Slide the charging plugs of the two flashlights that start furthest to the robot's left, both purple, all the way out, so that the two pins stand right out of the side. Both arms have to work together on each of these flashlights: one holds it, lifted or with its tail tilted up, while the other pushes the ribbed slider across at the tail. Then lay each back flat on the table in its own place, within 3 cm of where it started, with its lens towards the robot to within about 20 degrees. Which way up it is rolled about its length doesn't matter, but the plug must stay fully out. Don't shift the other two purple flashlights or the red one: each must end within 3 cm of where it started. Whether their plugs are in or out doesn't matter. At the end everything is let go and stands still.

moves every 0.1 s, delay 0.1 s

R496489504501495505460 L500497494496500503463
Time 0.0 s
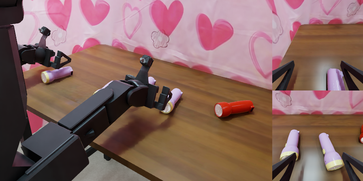C530 R519609434558536573579500438099e453605333 L429609505559536572577501437099e344606418

R491478509501489510460 L498497489491500507463
R492465512503487509460 L501489486492501506476
R497461514505488507460 L504487484493501505500
R496468514505488508460 L505489485493501506500
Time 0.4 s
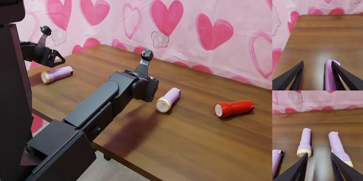C530 R512605438538544581586514451041e457605333 L427610501554552567577501437060e345606418

R495475512503489509468 L505490486492501505500
R496479512502489509487 L505492487492501505500
R495480515504489509500 L505494487492501505500
R502488509502494504500 L505495492496501503500
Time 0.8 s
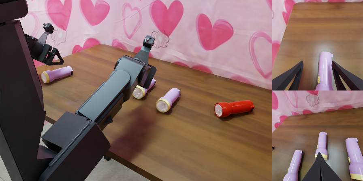C530 R506597445515544588590530469000e464604337 L426609494548566558577500437061e348606419

R501495507500495505500 L505497493497501502500
R496498508499493507500 L502501491495501504500
R497494511501493506500 L504500491495501504500
R500496508501495503500 L505497496
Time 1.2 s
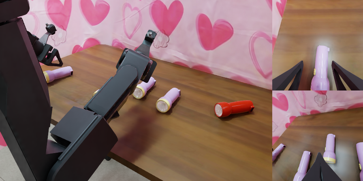C530 R503594448503543590589539478000e468603340 L426610491543574552577500436061e350607419

R501499505500496503500 L505498497499501500500
R498500505499495504500 L502502496498501502500
R498497507500496503500 L503503495497500502500
R497496507500495503500 L504503495498500502500
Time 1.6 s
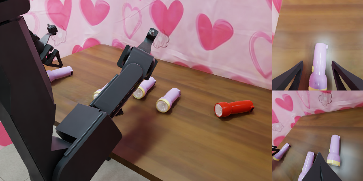C530 R502593450497543590588543483000e469603342 L426610489541576550577500436061e352607419

R495498507500495504500 L504503495498501501500e499499506
R496498508500495503500 L503504496497501502500e498499508
R495500507500495503500 L502503498498502503500
R497501505500497501500 L500500503
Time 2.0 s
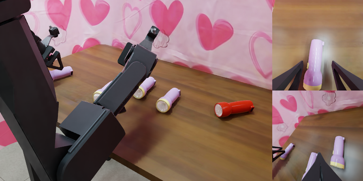C530 R501591452490541591587548488000e471603344 L428611486540579546577498436061e353607419

R497502504 L499500504
R497502503 L498500503
R497502503 L498500503
R497502503 L498501503
R497502503 L498501503
R497502503 L498501503
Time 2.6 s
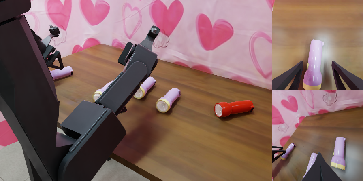C530 R501592452489541591587549488000e471603345 L428611486540580546577498436061e353607420

R498501503 L498501503
L498501503
L498501503
L499500502
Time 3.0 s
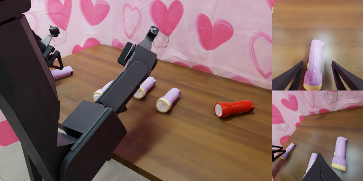C530 R501592453489541591587548489000e472602345 L427611486539580546577499436061e353607420

hold
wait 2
L502507504499502501500
L503515506497503503500
L503522508495504505500
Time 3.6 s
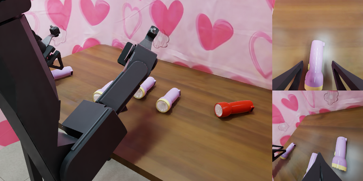C530 R500592453488541590587548489000e472602345 L428612487539580545576499435061e352607422

L504524507495504504500
L503524507495504505500
L502524506494504505500
L501515504496502503460
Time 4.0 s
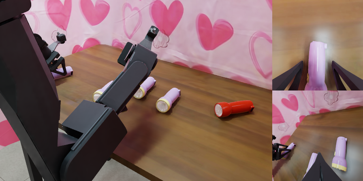C530 R500592453488541590587548489000e472602345 L430620490537585538572500431061e352606426

L499507502499500501460
L500503499499500500460
L499503498499500501466
L499503499499500500466
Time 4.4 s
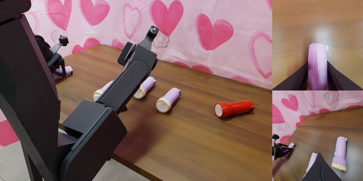C530 R500592453488541590587548489000e472602345 L430622491536586536571500430035e353606428

L500503498499500500466
R498498505500496504500 L504489497501504498490
R497497510500492507500 L510474495503508495490
R500497512500493506500 L511468496504508494490
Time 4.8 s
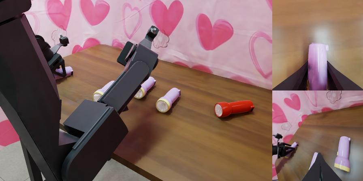C530 R499591454482540590585552494000e473602346 L431621490538586534569499427035e353606429

R499499512500493507500 L519465496506508492490
R496500513501491509500 L525470493507510491490e500497515
R499501511500494506500 L522479492505509493490e499497513
R500501512499494506500 L521485492505509495490
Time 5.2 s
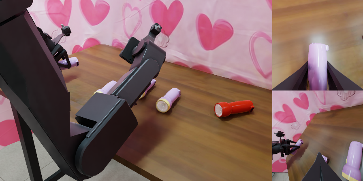C530 R498589459467535588579561505000e479600352 L438610487551579534558497419035e353605433

R496500512500491509500 L529486490505509492490
R499500512500494507500 L528489488503508493490
R499501513500494507500e516491509 L528491488502508493490
R493500513501491509500e519489511 L534489485503510492490
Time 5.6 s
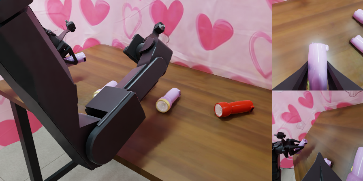C530 R497588463455530584572568514000e483597358 L447605485561572534549499413035e354604436

R498503511499493505500 L531491486502509494490
R499502512499494506500 L532491486502509493490
R493501514500491509500 L534491486503510492490
R493501514500493508500e514489514 L530492486502509493490
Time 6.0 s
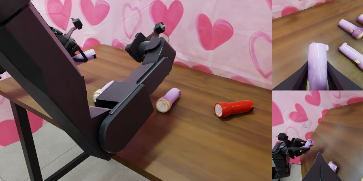C530 R495587467442524578563575523000e489594362 L458601480571564529537501407035e358604438

R489502516500494507500e512489513 L529492486501508494490
R486506511499492505500 L527492488502507494490
R492505511499494506500 L527492487501507494490
R491503511500496505500 L522494489501506495490
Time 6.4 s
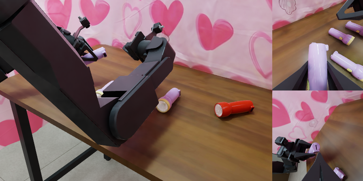C530 R492587472433518572553580530000e493590367 L468598476579557524526503404035e362603441

R485502512500496505500e506494509 L513497493500503497490
R484502509500496504500e507493506 L506499496
R489506506499497500500 L505498496
R496503504500499502500 L505498496
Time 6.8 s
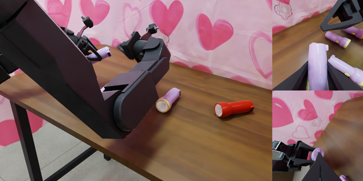C530 R487587476428514568546582533000e495588371 L471597475581554522523504403035e364603442

R494503504 L505498496
R491501505500498502500e505495504 L505498496
R489500507500498502500e505494505 L505498496
R491503505 L503498498
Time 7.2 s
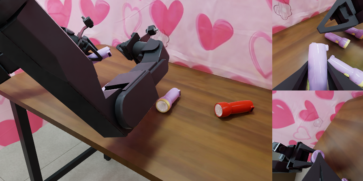C530 R485588477426511567543583534000e495587372 L472597474581554521523504403035e364603441

R499502501
R500502500
R499502500
R500502500
R500502500
R499502500
R499502500
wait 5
R497501501
R494501502
